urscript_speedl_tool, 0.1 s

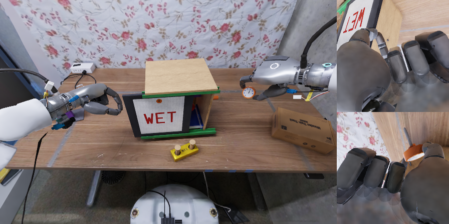R 290 368 432, 13 87 47, 59 31 -75, 39, tips -60 -140 229, -60 -192 232, -20 -142 134, -1 -145 130, 17 -145 120. L -169 397 376, 50 87 2, -7 1 100, 0, tips -67 163 209, -69 170 211, -35 150 115, -16 152 116, 7 157 113. Camera 609, -1 74 68, 100 1 0

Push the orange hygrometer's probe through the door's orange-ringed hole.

speedl(in_tool([-0.132, 0.035, -0.104, 0.35, -0.05, -0.35]), a=5) # right
rq_move(255) # right
set_thumb([0.000, 0.000, 0.000]) # right
set_index([0.000, 0.000, 0.000]) # right
set_middle([0.000, 0.000, 0.000]) # right
set_ring([0.000, 0.000, 0.000]) # right
set_little([0.000, 0.000, 0.000]) # right
speedl(in_tool([0.035, 0.005, 0.021, 0.02, -0.48, -0.08]), a=5) # left
rq_move(255) # left
set_thumb([0.000, 0.000, 0.000]) # left
set_index([0.000, 0.000, 0.000]) # left
set_middle([0.000, 0.000, 0.000]) # left
set_ring([0.000, 0.000, 0.000]) # left
set_little([0.000, 0.000, 0.000]) # left
